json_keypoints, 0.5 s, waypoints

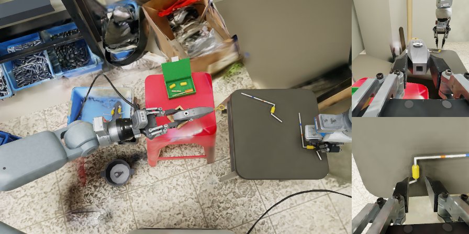R 326 -441 448, -4 -5 -100, 100 -5 -3, 25. L 391 -8 565, 22 -97 -1, -97 -22 1, 29. Camera 154 3 1285, 31 1 -95, 0 -100 -1
{"right": {"points": [329.8, -435.2, 567.8, 302.9, -439.7, 448.7, 348.2, -442.1, 447.2]}, "left": {"points": [364.2, 108.9, 565.7, 367.0, -13.6, 565.1, 414.8, -2.7, 564.7]}}

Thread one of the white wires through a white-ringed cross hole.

{"right": {"points": [328.1, -426.2, 558.2, 300.8, -433.4, 439.3, 346.7, -435.6, 437.8]}, "left": {"points": [364.4, 108.9, 565.6, 381.2, -10.3, 565.0, 400.7, -5.9, 564.8]}}
